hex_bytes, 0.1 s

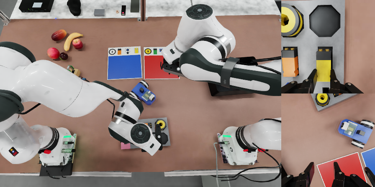R 161 642 357, 0 100 0, -95 0 30, 42. L 4 874 49, 4 100 0, 5 0 -100, 29. Camera 936, -2 93 36, 100 2 0

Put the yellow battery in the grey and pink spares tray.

80080080080080080086F8007FF81A800800800FF2
